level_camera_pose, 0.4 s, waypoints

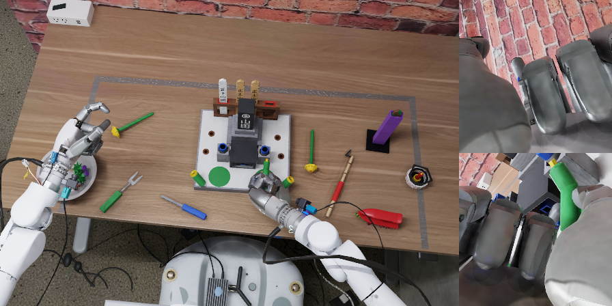R 103 1277 465, 9 34 93, 100 -3 -9, 15, tips -21 -151 236, -19 -173 237, -2 -142 143, 18 -144 136, 36 -150 126. L -294 1031 521, 94 -18 28, -20 34 92, 30, tips -47 144 231, -45 180 232, -14 143 136, 7 145 130, 26 151 122. Camera 1352, 0 92 38, 100 0 0
R526819366509534593600497491015t500500500i500500500m500500500r500500500l500500500 L427758380594482528480534592030t500500500i500500500m500500500r500500500l500500500

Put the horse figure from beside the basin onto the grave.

R526822366509535593600497492006 L427758380594482528480534592032
